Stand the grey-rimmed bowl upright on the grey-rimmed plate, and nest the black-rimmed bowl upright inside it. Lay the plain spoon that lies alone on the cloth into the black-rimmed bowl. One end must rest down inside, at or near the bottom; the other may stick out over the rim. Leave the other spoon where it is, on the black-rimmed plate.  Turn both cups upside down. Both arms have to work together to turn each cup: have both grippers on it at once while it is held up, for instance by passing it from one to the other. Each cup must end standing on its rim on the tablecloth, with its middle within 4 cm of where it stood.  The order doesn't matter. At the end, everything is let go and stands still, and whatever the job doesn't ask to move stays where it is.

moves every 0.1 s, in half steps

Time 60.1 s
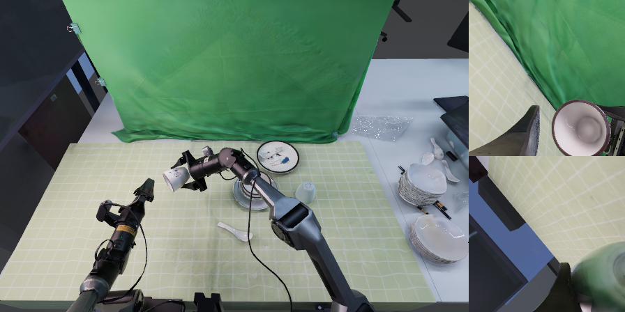C550 R450678375419557510542570442067 L428666355509514599553416507098

R489500505529490492490 L442524474483472506500
R488500504531488491490 L437520474482470505500
R487502505534486492490 L428514469481468503500
R489498505530488493490 L442512476482474500500
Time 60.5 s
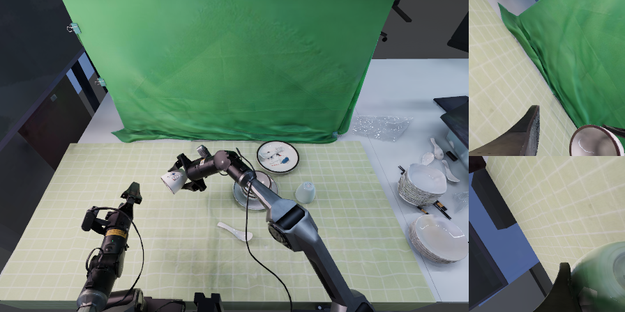C550 R448680375421560512551575457067 L417666350491520598554419522098

R488500506532488492490 L439514473481472498500
R488500506536488491490 L432512468480468497500
R490496507530490493490 L444514475483474497500
R488496506532488492490 L442514471482472496500
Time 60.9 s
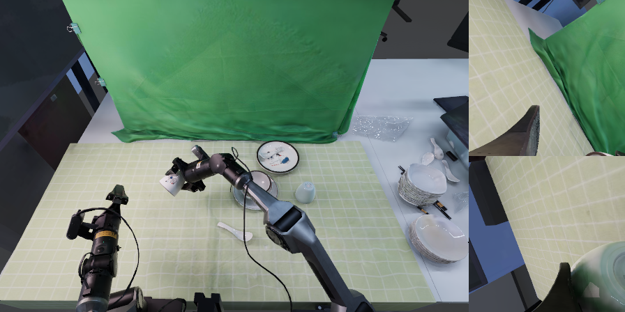C550 R447682374424563515558577472067 L407665346476526593549420535098

R486500507536486491490 L434510469481468494500
R488496508530488493490 L446510474484474495500
R488498506534488492490 L472514485488486495500
R485498506538486492490 L490516494493496495500
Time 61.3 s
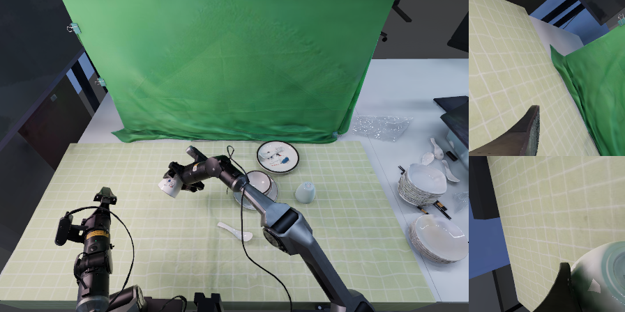C550 R445684374426565518563576486067 L400664342465531588544422545098

R483500506544482489490 L496516497494498496500
R482504505545480488490 L498514496495498496500
R485506506546480485490 L499514498495500496500
R483506506546482485490 L499514498495500496500
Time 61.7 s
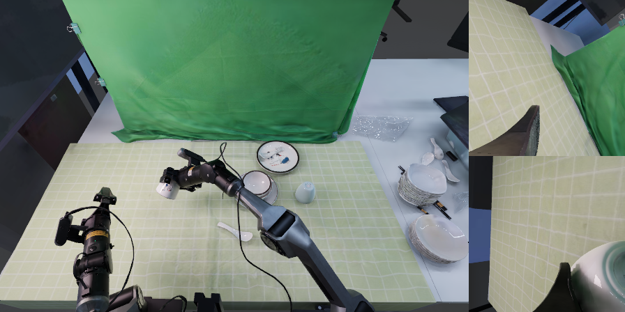C550 R442685374428565524569571513067 L400665342464531588544422545098

R483508506546482485490 L499514498495500496500
R483508506545482486490 L499514498495500496500
R483508506544480484490 L499514498495500496500
R484506508545480483490 L499514498494500496500
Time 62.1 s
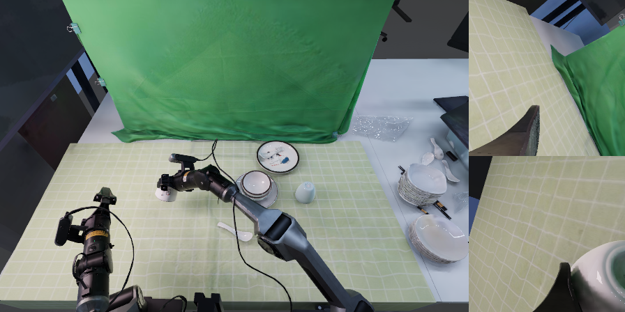C550 R440688373431566530572561533067 L400665342464531588543422545098

R483504506546480485490 L499514498494500496500
R483500506547480487490 L499512498
R481498507547478487490 L499512498
R483496506546478485490 L499512498
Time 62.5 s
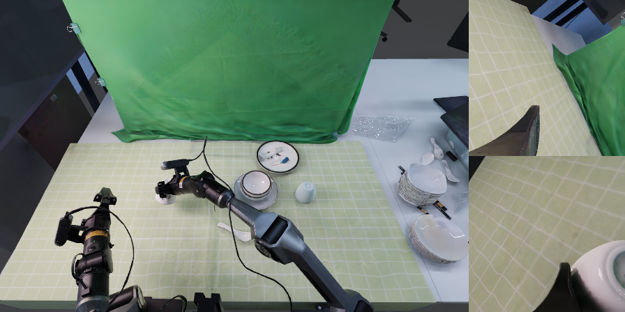C550 R437691373433565535572545554067 L400665342464532588543422546098

R483496506546478485490 L500512500
R483498506545478486490 L500512500
R488496506532486492490 L500510500
R488498506530486493490 L500510500
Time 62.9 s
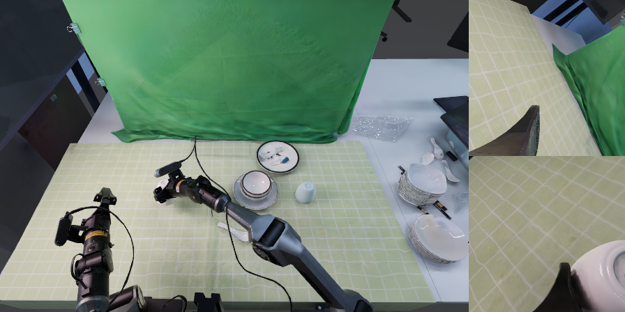C550 R435693373434563540567525570067 L400665342465532588543422546098

R488498506532486492490 L499510498
R488496506531486491490 L499512498
R487498505533484490490 L499512498
R486498503535484489490 L500512500
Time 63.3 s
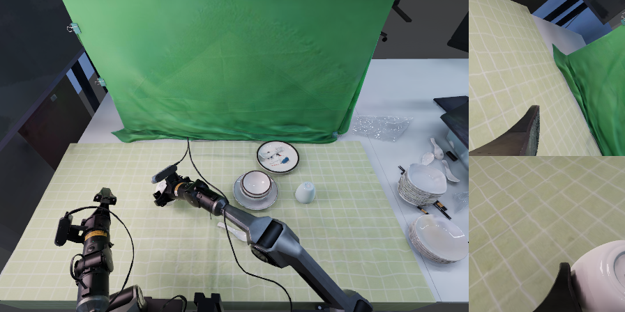C550 R433695373434562544562510578067 L399665342465532588543422546098

R487492505530486493490 L500512500
R489488505521490498490 L500512500
R494488505513494500490 L500510500
R496488505510498502490 L500510500
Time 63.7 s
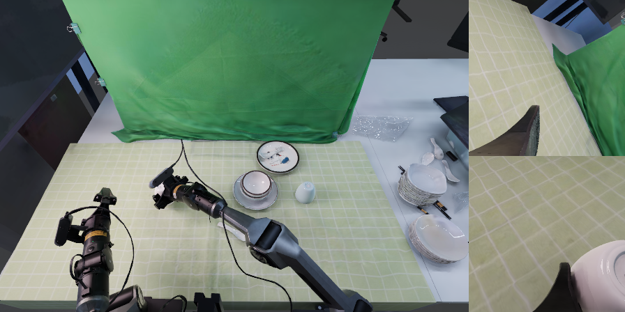C550 R432696373434560545558501582067 L400665342465532588543422546098

R496486505506498504490 L500512500
R496486505506500504490 L500512500
R496484505506500504490 L499510498
R496484505505500504490 L500510500
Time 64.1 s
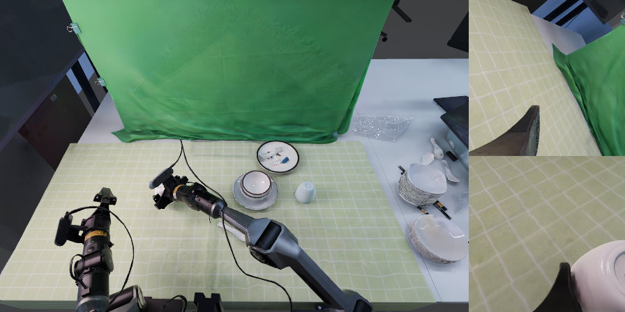C550 R432696373435560546557500582067 L400665342465532588543422546098

R496484505505500504490 L500512500
R496484505505498504490 L500510500
R496484505505498506490 L500510500
R496482505505500506490 L500510500
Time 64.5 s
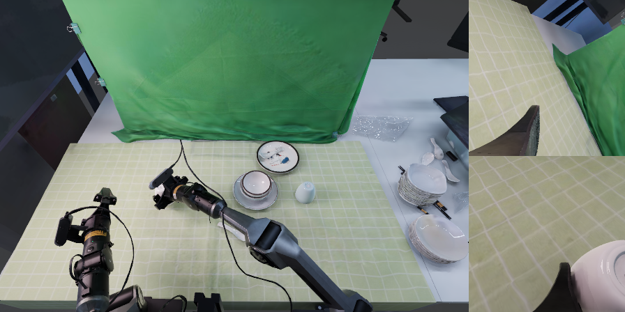C550 R432696373434560546557500582067 L400665342465532588543422546098

R496482505505500506490 L500510500
R496480506505500504490 L500510500
R497480504505500504490 L500510500
R497480504505500504490 L500510500
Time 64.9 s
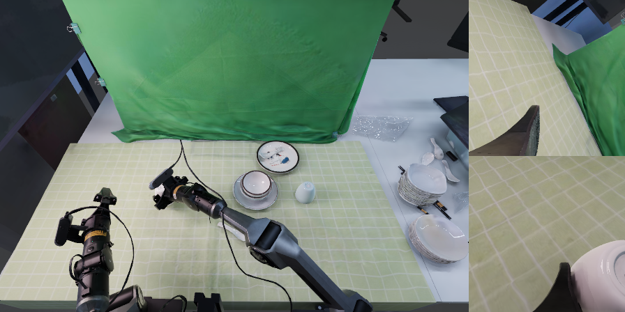C550 R432697373434560546557500582067 L400665342465532588543422546098

R497480504505500504490 L500512500
R497480504505500504490 L500510500
R497480504505500504490 L500510500
R497480504505500504490 L499512498
R497480504505500504490 L499512498
R497480504505500504490 L500512500
R497482504505500504490 L500510500
